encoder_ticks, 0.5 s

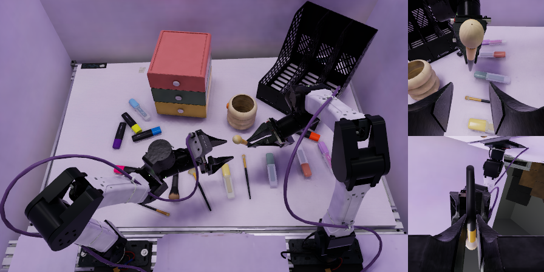R joints 8 108 78 -73 -60 62, 271 -98 166, -24 83 -50, -90 -38 -20, 12. L joints -44 82 26 60 27 7, 239 -25 189, 33 -94 6, -93 -33 -15, 48. Camera -184 20 942, 53 2 -85, -1 -100 -3
2143,3276,2937,1217,1370,2752,12,1547,2975,2348,2726,2359,2125,48

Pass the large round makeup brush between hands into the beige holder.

2154,3267,2918,1241,1311,2792,0,1536,2986,2381,2734,2352,2132,47
